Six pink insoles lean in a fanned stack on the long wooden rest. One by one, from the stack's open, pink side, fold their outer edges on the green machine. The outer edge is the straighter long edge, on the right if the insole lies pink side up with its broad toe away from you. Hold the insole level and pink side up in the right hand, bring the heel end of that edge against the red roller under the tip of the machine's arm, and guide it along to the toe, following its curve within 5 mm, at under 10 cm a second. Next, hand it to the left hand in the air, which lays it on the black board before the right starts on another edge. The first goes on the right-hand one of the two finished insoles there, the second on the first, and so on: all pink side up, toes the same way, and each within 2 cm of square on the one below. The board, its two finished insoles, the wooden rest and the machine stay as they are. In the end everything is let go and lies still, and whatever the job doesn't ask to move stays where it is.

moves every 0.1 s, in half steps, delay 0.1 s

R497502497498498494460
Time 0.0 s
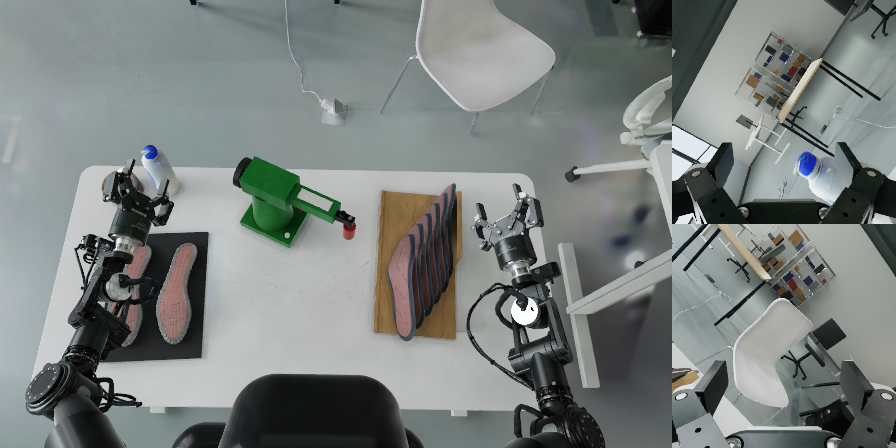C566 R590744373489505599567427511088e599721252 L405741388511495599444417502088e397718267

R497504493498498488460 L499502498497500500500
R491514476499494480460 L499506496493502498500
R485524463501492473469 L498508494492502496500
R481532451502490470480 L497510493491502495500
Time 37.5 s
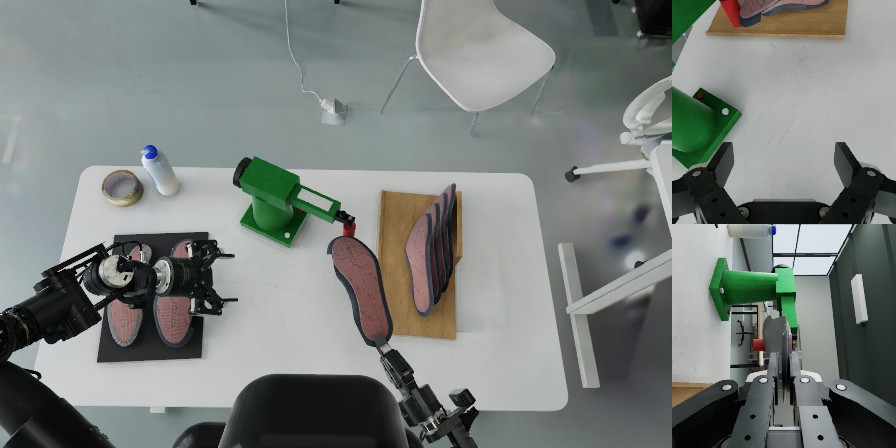C566 R528758297449492585509400496011e590724204 L456755328565572524485481597087e389667276

R504498486 L546494486504524499500
R492498493498488494490 L546492486504524499500
R480498498497480487490 L556492480509532498500
R471496505496474483490e521494516 L570488472510538497500
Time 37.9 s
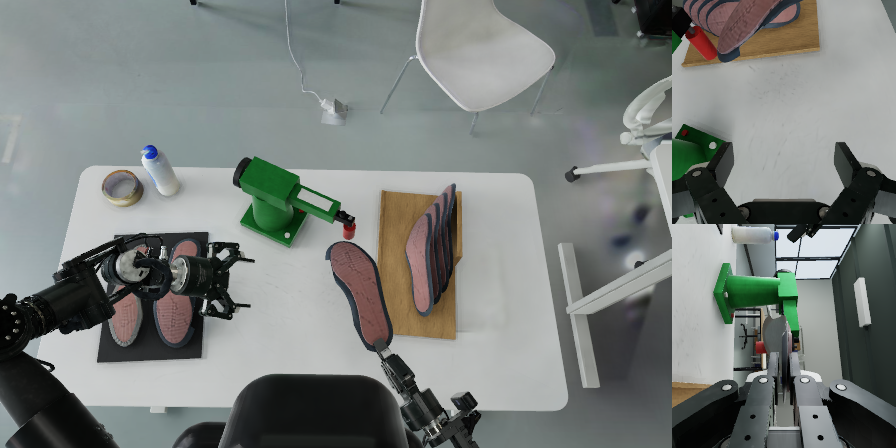C566 R528758295445495583507400498011e591722203 L466753325570570514504477597087e393668280

R466496509496470483490e519498523 L566488470510538497500
R468496511505470481490 L566488470510538497500
R468500505512468480490 L565488468510538497500
R472504497515468480490 L562490468510536497500
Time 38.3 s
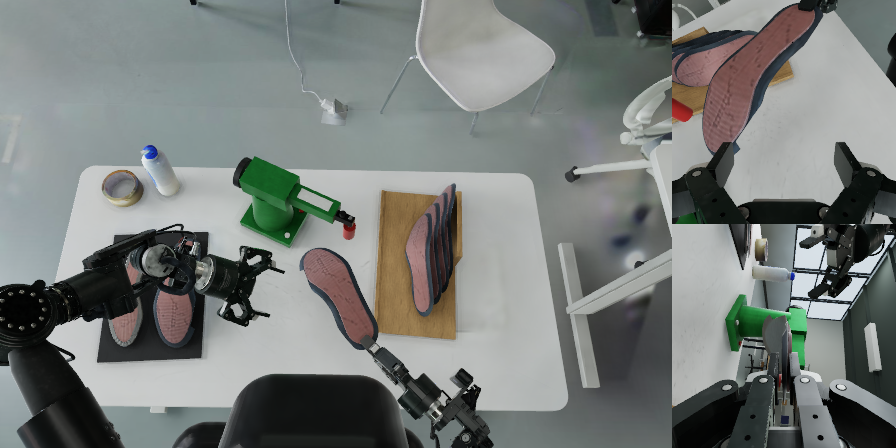C566 R522758297429503570494400498011e595722208 L479751319573568499529470591087e400668286

R478506492515472483490 L554494472510532497500e551488525
R485502494513480487490 L542496479507524499500e548484521
R489500496508484488490 L533500484506520501500
R489500496505486491490 L530502486504516499500
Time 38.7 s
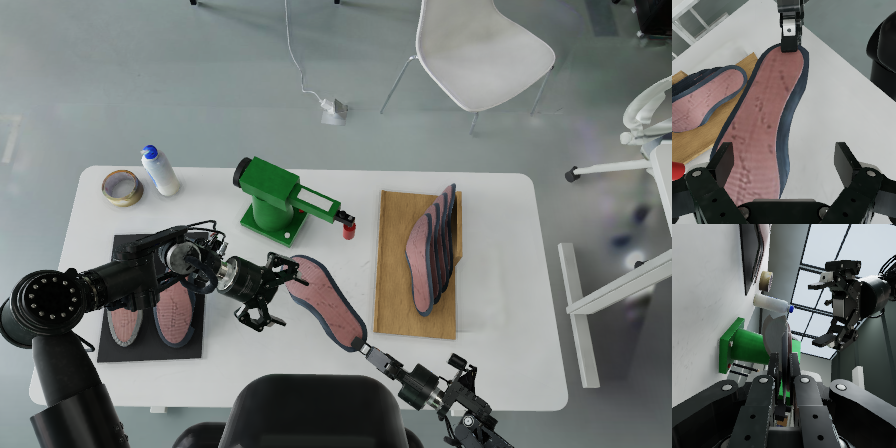C566 R518759296418505558485402487011e599722215 L488750314573567488546464581087e408667290

R492500496504488492490 L526506487504514499500
R492500496504490492490 L520504489504512499500e532490510
R495500497504492492490 L517502492502508499500e533486509
R495498497502494496490 L510502497
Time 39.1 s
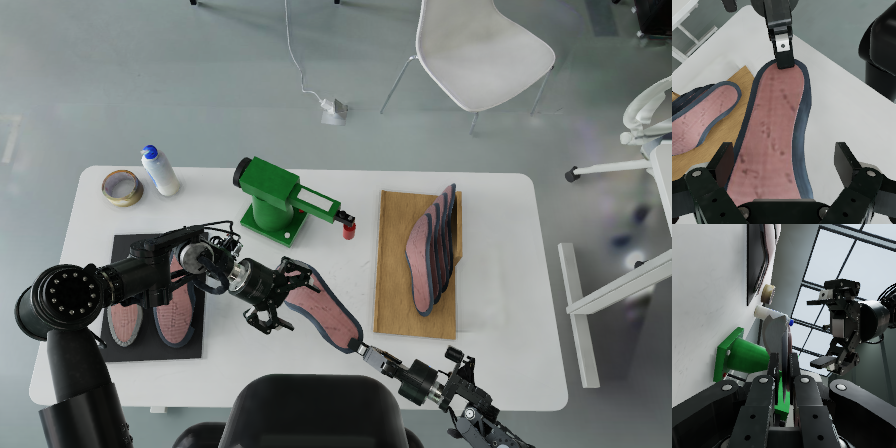C566 R517759296415508552481403483011e600722218 L493751311572567484552462576087e413667292

R497500497502494496490 L510504497503504500500
R497500497502492496490 L510506497503506500500
R496500498501492494490 L512508496502506499500
R496500498501494494490 L512508496e528492506
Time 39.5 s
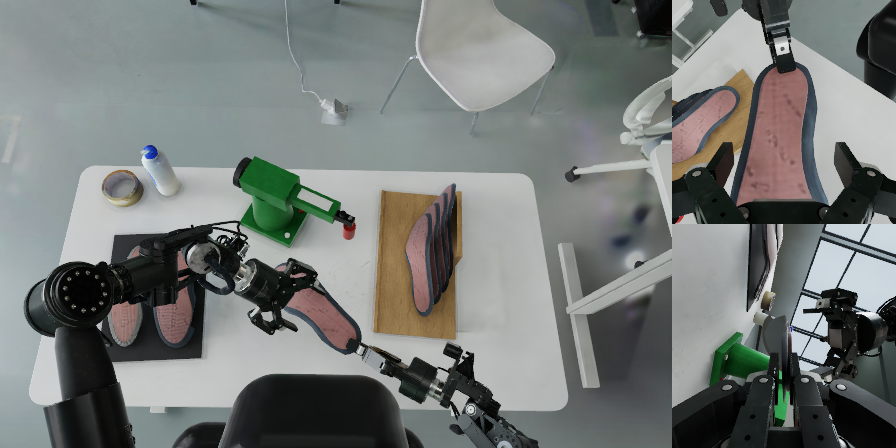C566 R516758296413510548478404481011e601721220 L495751311571568482556461573087e417666293

L507504497e524490504
hold
hold
hold
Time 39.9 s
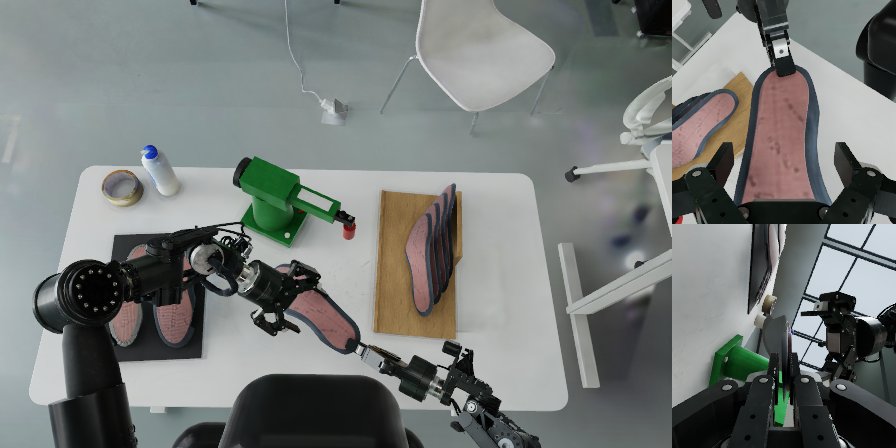C566 R516758296412511547477405480011e602721221 L496752310572567481556461573087e420665294

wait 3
L506506498
L513514497
L516520495
L518520493e528506506
L518518493e528504506
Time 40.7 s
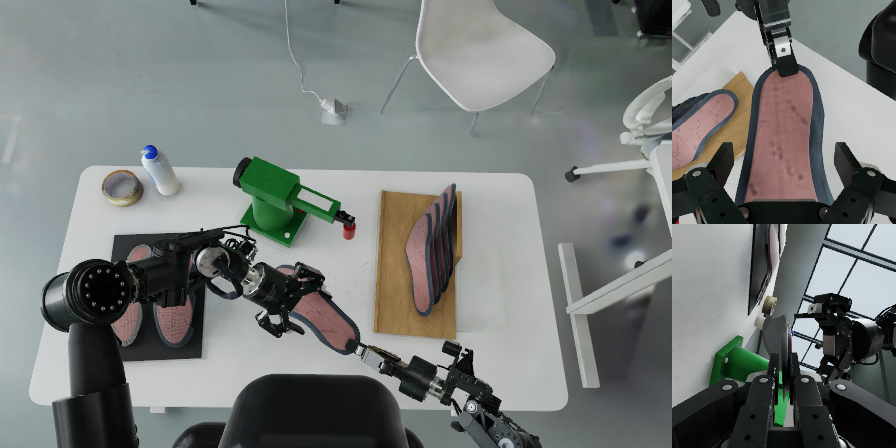C566 R516758296412512546477405480011e602721221 L499755310572567481556461573087e422666295

L516518495
L510510497501502502465
L503506497500500503465
L500502500500500500476
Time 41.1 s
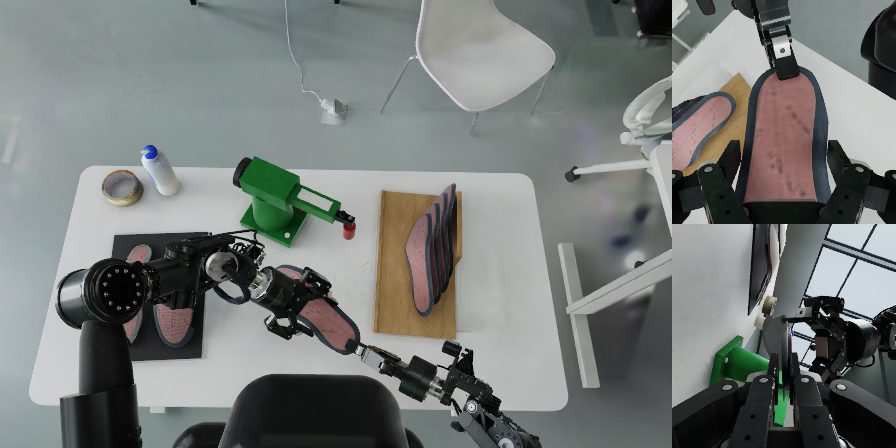C566 R516758296412512546477405480011e602721221 L501757309571567481557461573073e426667295

L500502500500500500485
R501500502501500502516 L500502500500500500485
R503500500501500502516 L500500500500500500485e513492500
R504500499502502499513 L489502506498494501490e504492499
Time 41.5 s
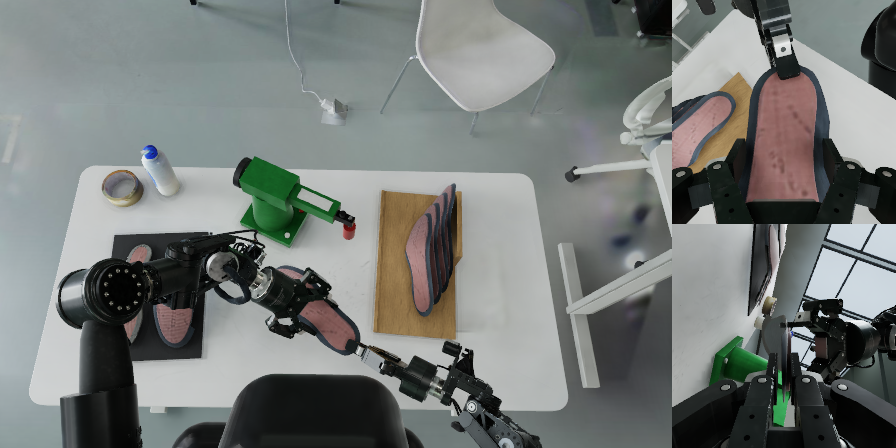C566 R516758296412511546477405480017e602721221 L501757309571567481556461573068e426667295

R506502498 L482502512498490501490
R513506497502504496500 L466504522493478501490
R518508501502504493500 L456506528490470500490
R523512502504506492500 L450510530491464502490
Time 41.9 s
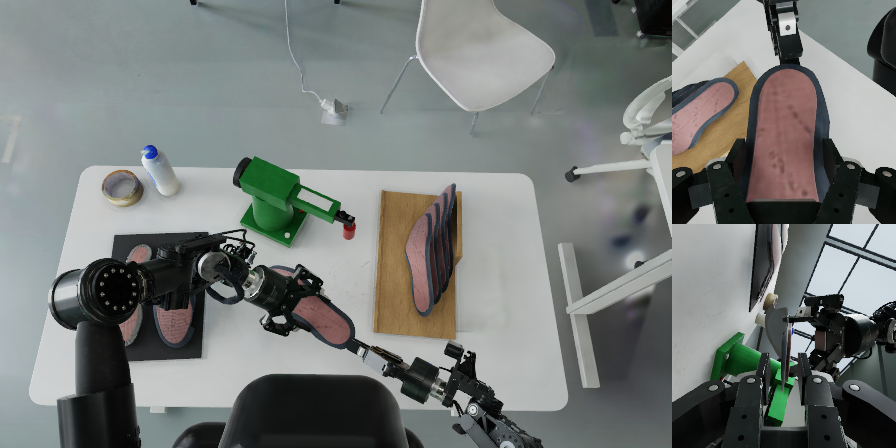C566 R517759296413512548475405479025e602720220 L497758312572568486549464579068e424666295

R528516506507508489500 L451508532491462502490
R532522508507510487500 L450508530488462502490
R534526511507512487500 L450508533488462502490
R537528511507512487500 L450508530488462502490
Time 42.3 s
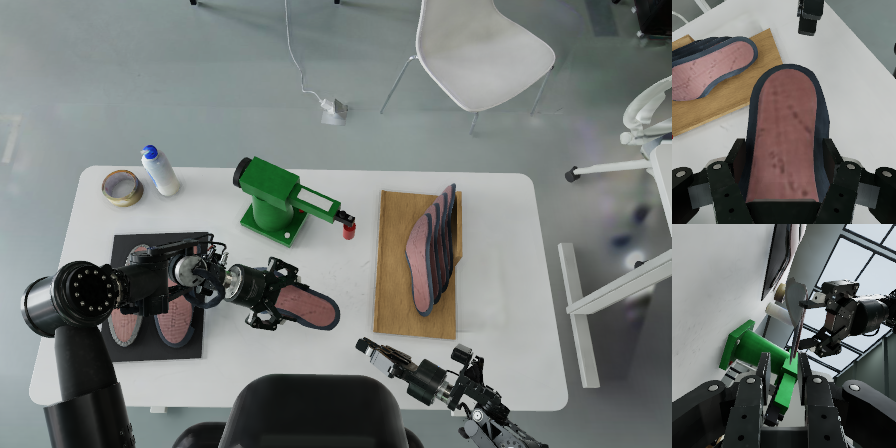C566 R523761297417516554467409476025e603718218 L487760318573568501527470592068e416665293

R537530511507512487500 L451508529491462502490
R537530511507510487500 L450510527491462502490
R534530511507510487500 L450510527490462500490
R534528511507512487500 L447510527490460500490
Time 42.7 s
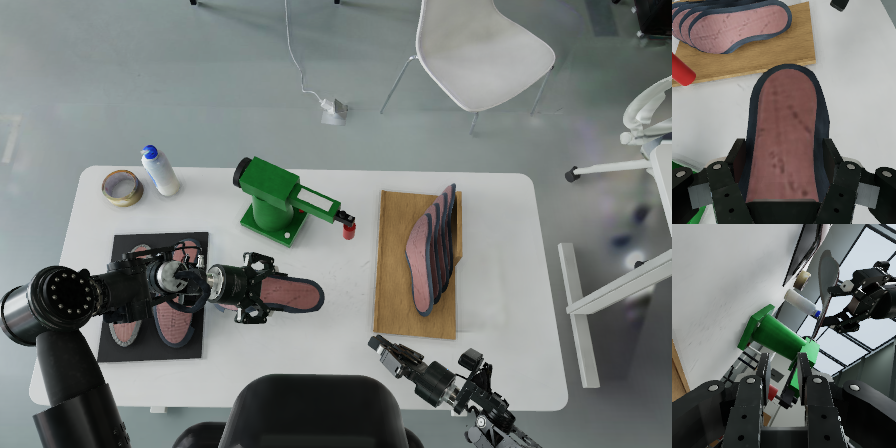C566 R529766299423520560457413474025e603717216 L479761323570570514505476597068e411664291

R536528510507512487500 L445512527490460503490
R536528507507512487500 L445512524490462503490
R536526507507512489500 L445510524490462500490e468506482
R535526505507510489500 L442512524492462499490e465508482
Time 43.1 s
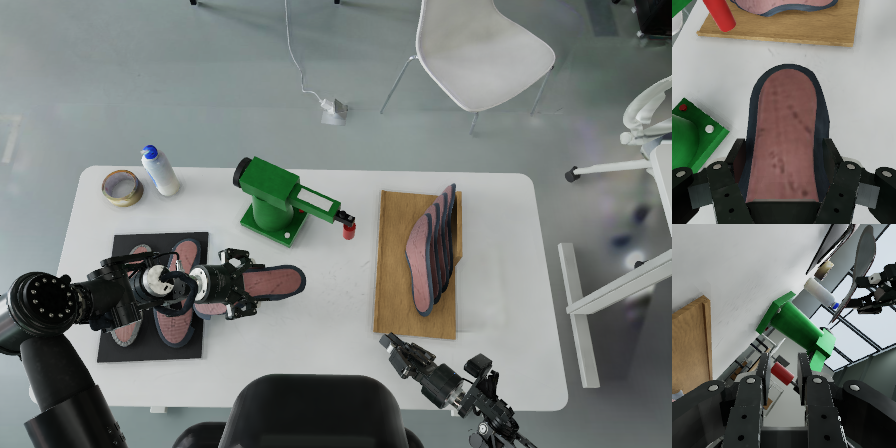C566 R537771301431523568446420473025e602717214 L467764329562573529475483595068e405664288

R535526505507510487500 L442512524492460499490
R535524505507512487500 L441514522490460500490
R536524507506512488500 L441514519490462500490
R536524507506512488500e500498497 L438514519493462501490
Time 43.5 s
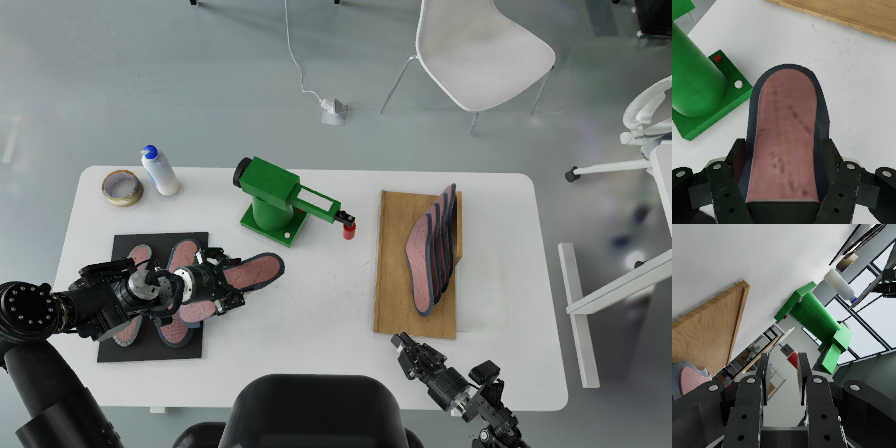C566 R544775303438525574437427473025e601718212 L456766334553575540450490586068e399665284

R538522508506512485500 L439514516493460501490
R535522508506512485500 L437516515490460500490
R536520510506512485500 L437514515490462500490
R534518511507512487500 L437512517493462501490
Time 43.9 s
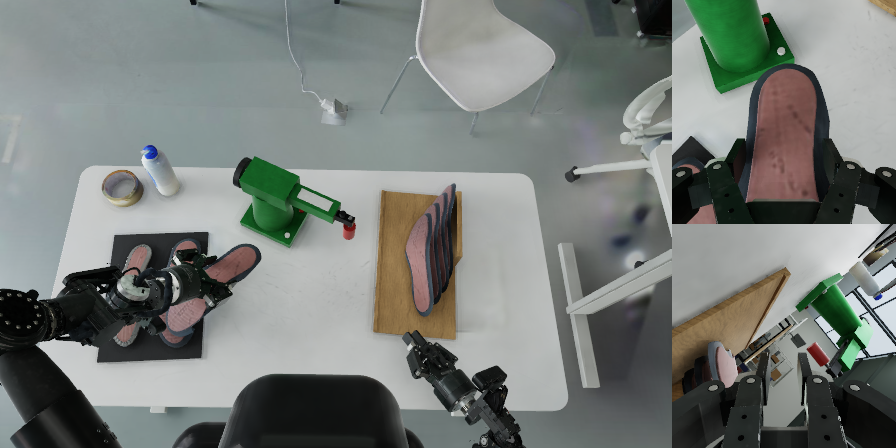C566 R552779304447527581428435475025e601718211 L444769337540578548428494570068e396666282

R534516514507512487500 L437512517493462501490e480512485
R534516516506514485500 L439514513493460501490e480514485
R532514518506514485500 L436516513493460501490
R528514519507512487500 L441518509493462501490
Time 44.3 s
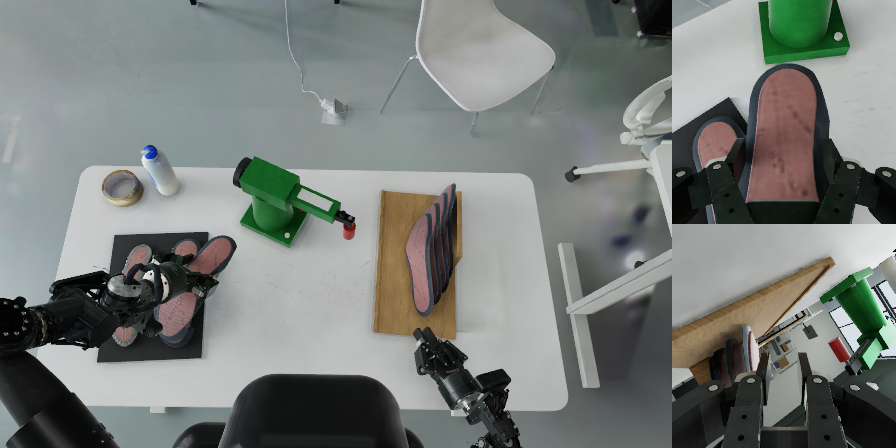C566 R559781307458528586420445478025e599720210 L433771340526581553412497548068e393668280

R526516520507512487500 L440516512493462501490
R516510513504508492500 L464510506496478501490
R509508511503506495500 L469510507498480501490
R510510512503506495500 L467512506497476500490
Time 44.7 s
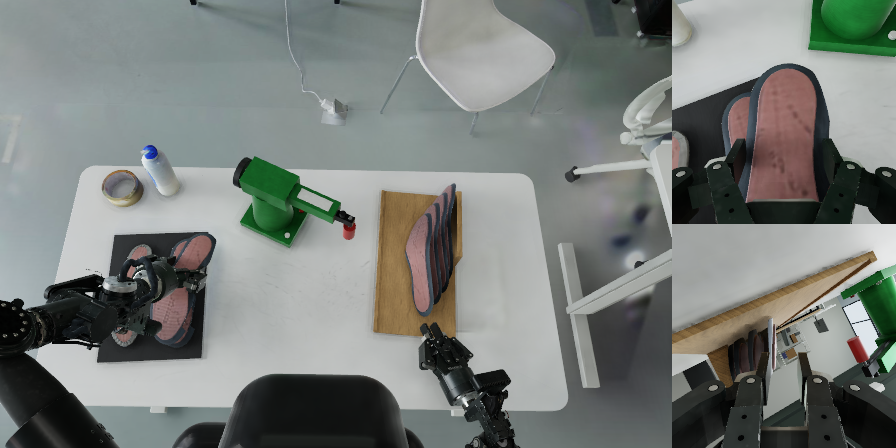C566 R563783310466527590414452482025e596722211 L424774342515583554404499528068e392669279

R509510511503506495500 L468514505496478501490
R505508509 L475514504496480501490
R502508506500502497500 L481514505497484500490
R501508504e482512494 L484512503497486500490
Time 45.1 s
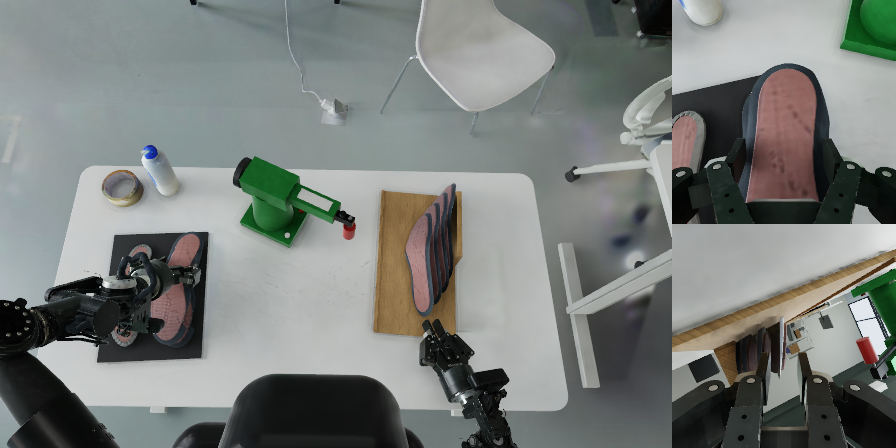C566 R564784312469526591412455483025e595724211 L418776343507585553401499514068e392671280

R500508503500502497500e481514492 L484510503498488501490
R501508502 L488508502498492501490
R501508502 L491512502498490501490e495518497
R503506503502502499500 L493514501497490500490e493522498
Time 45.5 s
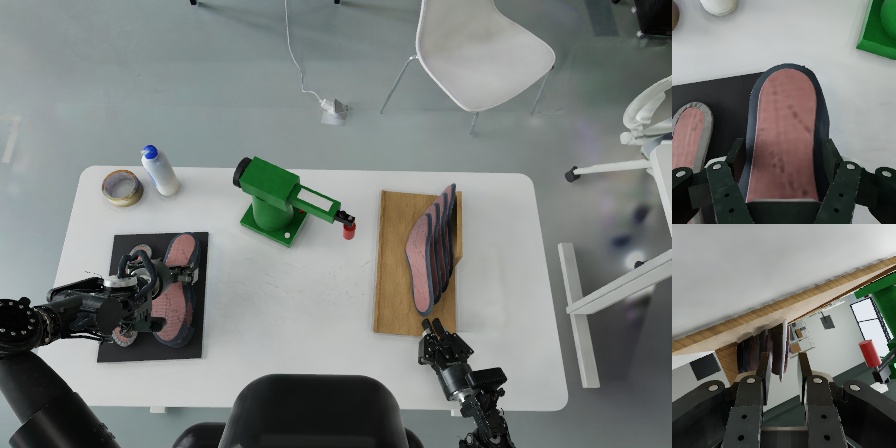C566 R564785313470527592411456484025e592726211 L416778344503585552400499507068e392672280

R500504503 L492514496497492500490
R498504501 L490508498
hold
hold
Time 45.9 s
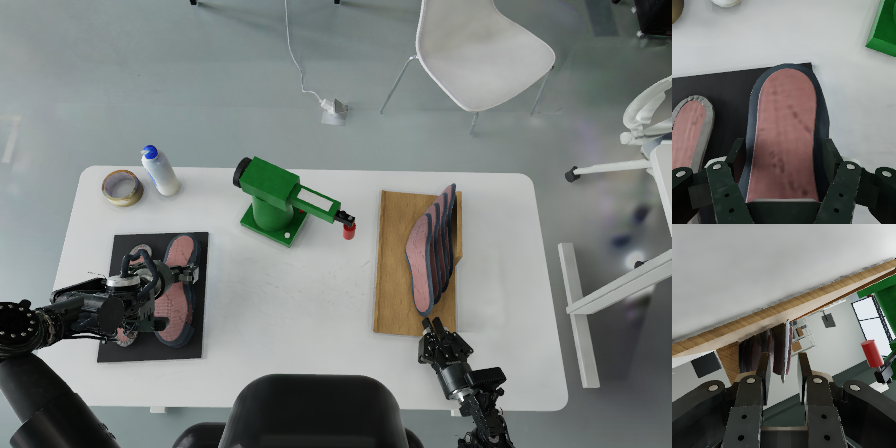C566 R564786314471526592411457484025e592727211 L416780343501586551400500503068e391675280

hold
hold
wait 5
R496502508 L501504502
R492504519 L503508500501500504490
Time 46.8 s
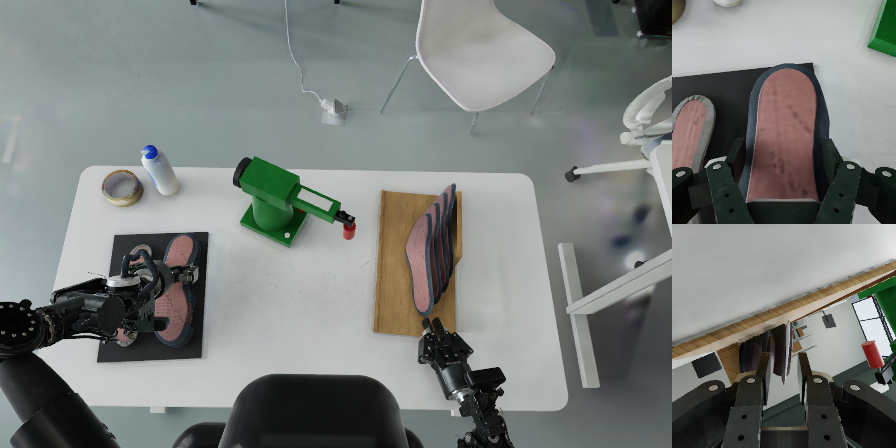C566 R564786314471526592411457484025e592727211 L415780343501586551400499503068e392675280

R491508528 L504514499
R491508530 L507520497498502504490
R493508529 L503520497
R493506526 L502518499e496520498
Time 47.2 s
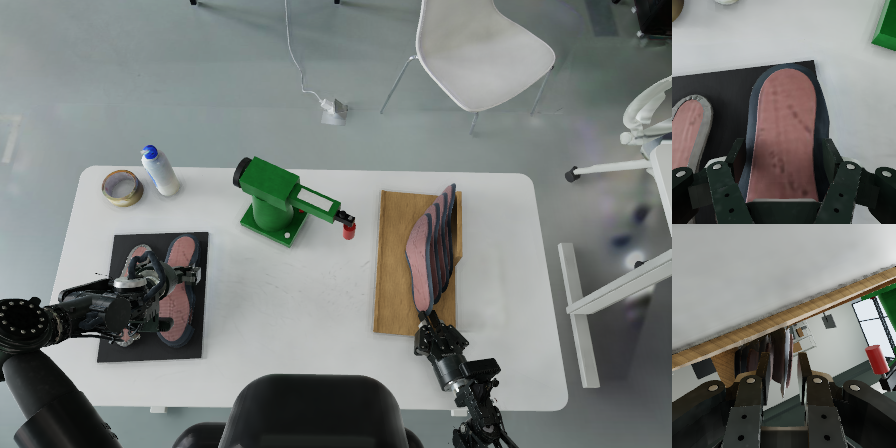C566 R563787318471526592411457484025e590729215 L416782344499586552400497503068e393676282

R495504517500500500475 L499510498500500500520e491518492
R498502507500500500475 L497506497499500498520
R500502500500500500486 L499502498499500498516
R502502499500500500490
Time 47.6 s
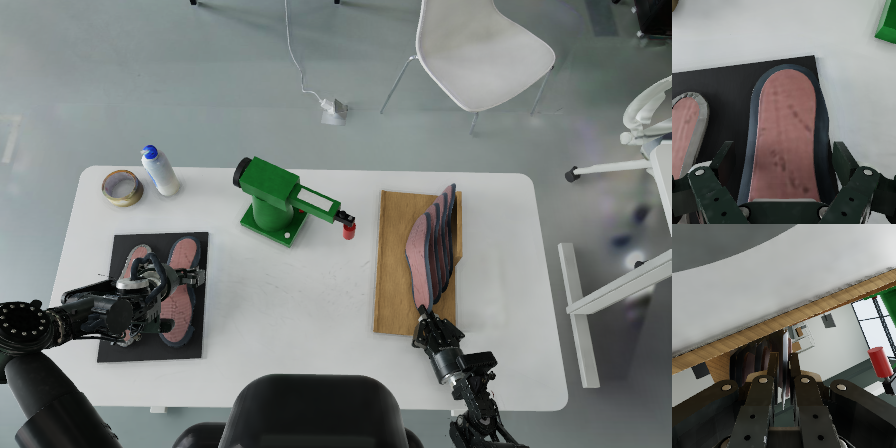C566 R562788322471526592411457484011e589731217 L416784343498586551400496503085e393679281

R497496500498500501490 L502488499
R493488501500500503490 L502476499
R472476507504500505490 L501454502500502500500
R456468512505500506490 L501440502503504500500
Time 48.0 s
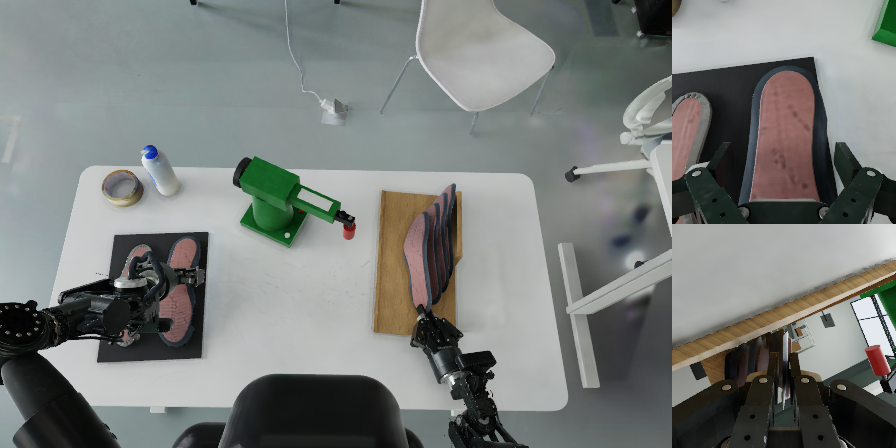C566 R560786322471525592412456484011e589731217 L416782343499586550400497503087e391677280

R438474525508498509490 L500448500504510499500e475474472
R436484536511498507490 L499464496504516499500e475484469
R444490535509498505490 L498476494504514499500
R449494541507498505490 L499480493504514499500
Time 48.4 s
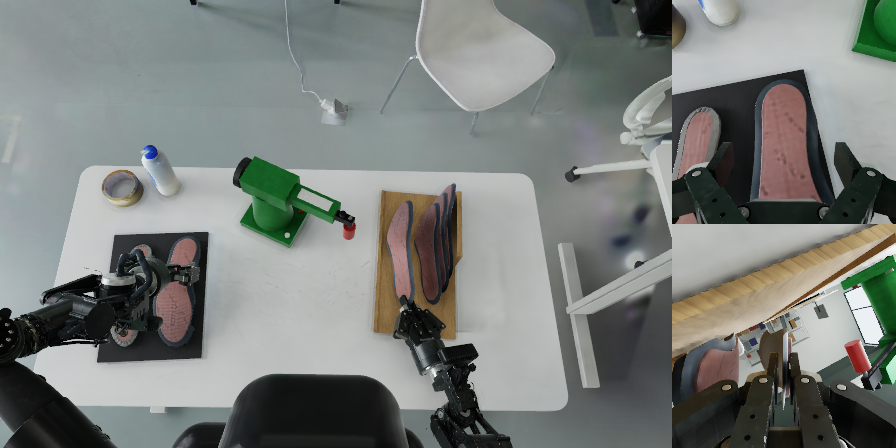C566 R550783326469520593413454481011e585734220 L416773343502585552401496510087e388672276

R451496550505498503490 L500482490503518497500
R456496548504498502490 L498486491503516497500
R460496553504498502490 L497484493504516499500
R461496560501498502490 L499482493504518499500
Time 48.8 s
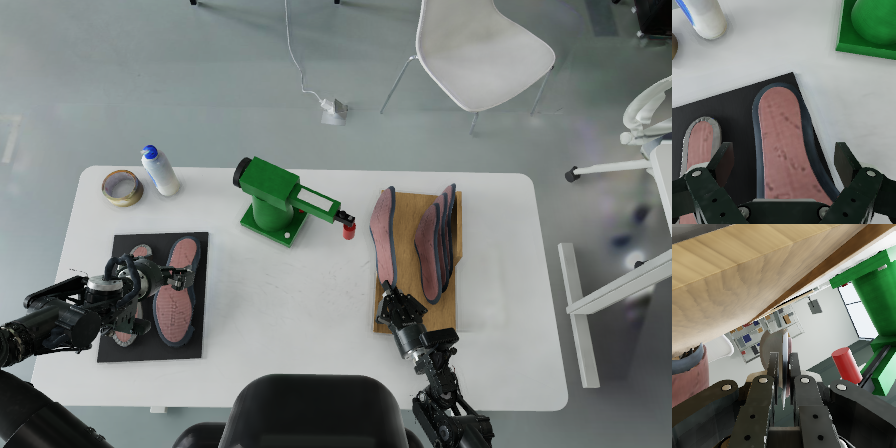C566 R541783335467516593415452478011e579739227 L416770341509583554402497522087e385670272

R466494550e491504556 L498484494503514500500
R469494551498496501490e494500559 L498484491504514499500
R468498559 L501482489504520499500
R475492551 L497486493503514497500
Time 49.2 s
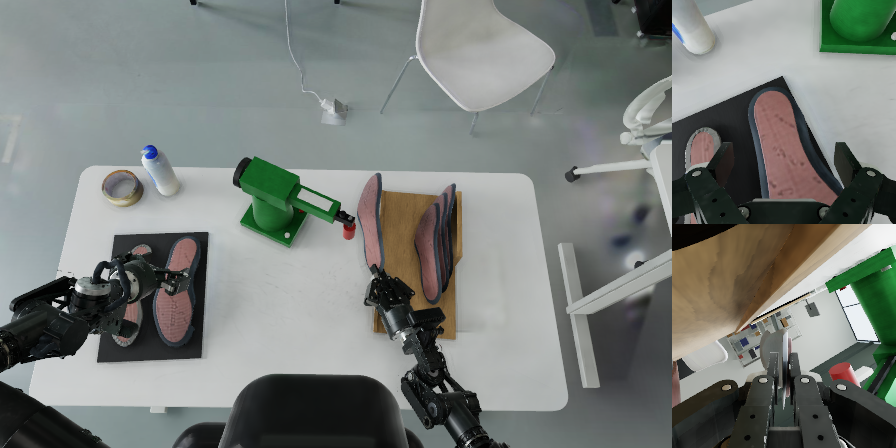C566 R533783346465517592416452477011e575740239 L416766340518581555406496535087e383668268

R466492548497498505490 L496482495503514497500
R460498553492496506490e481492562 L497480493504520499500
R469492541497496505490e490490552 L496484495504514499500
R460494533498494507490 L496484495504514499500
